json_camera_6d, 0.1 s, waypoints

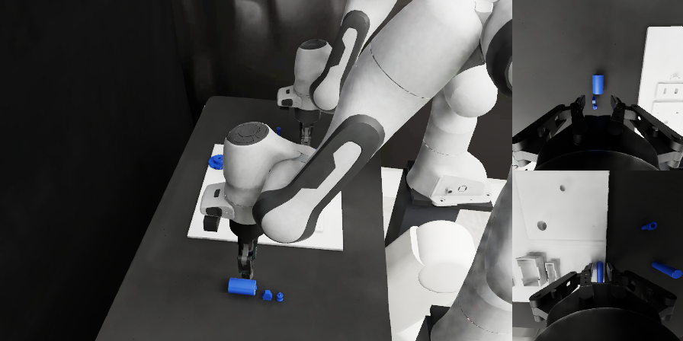R 146 -71 1412, 0 77 64, 8 -64 77, 31. L -14 189 977, 0 76 65, 12 -64 76, 53. Camera 880, 0 -77 -64
{"right": {"position": [0.146, -0.071, 1.412], "rotation": [-0.997, -0.052, 0.061, 0.080, -0.636, 0.767], "gripper": 0.031}, "left": {"position": [-0.014, 0.189, 0.977], "rotation": [-0.992, -0.082, 0.092, 0.123, -0.642, 0.757], "gripper": 0.053}}

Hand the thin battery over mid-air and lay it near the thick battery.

{"right": {"position": [0.146, -0.071, 1.412], "rotation": [-0.997, -0.051, 0.062, 0.080, -0.637, 0.766], "gripper": 0.030}, "left": {"position": [-0.014, 0.190, 0.978], "rotation": [-0.992, -0.087, 0.091, 0.126, -0.639, 0.759], "gripper": 0.053}}
